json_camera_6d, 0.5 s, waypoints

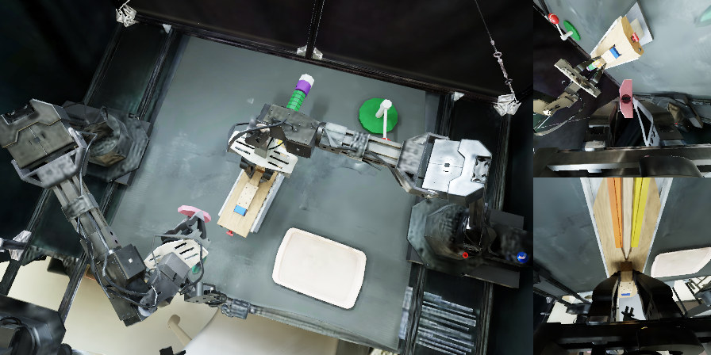R -23 -3 820, -10 46 88, 90 42 -12, 20. L -149 82 716, 25 -55 80, -76 41 51, 25. Camera 936, 0 -25 -97
{"right": {"position": [-0.023, -0.003, 0.820], "rotation": [0.425, -0.783, 0.455, 0.900, 0.421, -0.116], "gripper": 0.020}, "left": {"position": [-0.149, 0.082, 0.716], "rotation": [0.606, 0.732, 0.312, -0.756, 0.409, 0.511], "gripper": 0.025}}

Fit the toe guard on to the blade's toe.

{"right": {"position": [-0.022, -0.002, 0.820], "rotation": [0.425, -0.782, 0.455, 0.900, 0.420, -0.118], "gripper": 0.012}, "left": {"position": [-0.123, 0.141, 0.745], "rotation": [0.111, 0.781, 0.615, -0.934, -0.129, 0.332], "gripper": 0.000}}
